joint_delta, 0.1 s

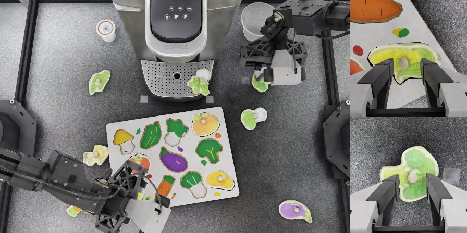R joints -43 10 33 12 59 -143, 168 -222 21, -26 -3 -96, -4 100 -1, 28. L joints -23 11 30 4 40 -1, -135 105 28, 0 -18 -98, -91 41 -7, 28. Camera -138 -1 792, 25 1 -97, 0 -100 -1

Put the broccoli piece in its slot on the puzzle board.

R500500500500500500472 L502491497499512502501
